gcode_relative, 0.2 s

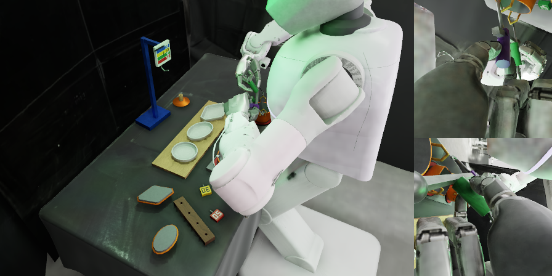R 280 -157 156, -72 61 -35, -67 -46 58, 17, tips -41 -84 196, -40 -108 195, -24 -79 95, -4 -81 90, 15 -87 80. L 243 -38 162, -14 -80 -58, 83 -41 37, 14, tips -42 85 193, -42 108 193, -25 78 98, -4 80 93, 15 85 83. Camera -16 879 870, 32 -66 -68, -90 -43 -2

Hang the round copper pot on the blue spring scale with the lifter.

T1 G91 G1 X0.7 Y0.1 Z-3.4 A0.0 B0.0 C0.0 S0.0
T2 G91 G1 X0.2 Y0.1 Z-3.0 A0.0 B0.0 C0.0 S0.0
